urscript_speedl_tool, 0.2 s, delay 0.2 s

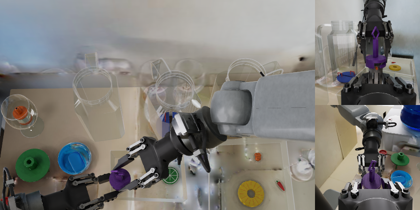R -81 804 178, -73 62 -29, -37 0 93, 45. L -79 846 179, 92 17 34, 35 0 -94, 31. Camera 962, 0 92 40, 100 0 0

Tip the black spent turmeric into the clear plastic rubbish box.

speedl(in_tool([0.095, 0.003, -0.057, -0.24, 0.02, 0.17]), a=5) # right
rq_move(161) # right
speedl(in_tool([0.000, 0.000, 0.000, 0.00, 0.00, 0.00]), a=5) # left
rq_move(203) # left
